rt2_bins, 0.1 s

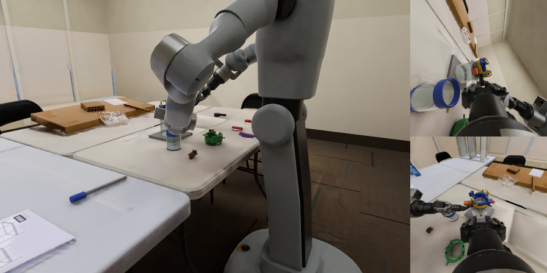R 432 -50 148, 59 38 -71, 53 -85 0, 31. L 440 40 130, 59 -80 -14, -11 -25 96, 14. Camera -246 975 371, 49 -82 -29, -86 -51 0

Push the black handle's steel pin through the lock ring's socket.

0 128 128 128 128 128 128 176 129 128 128 129 127 129 255
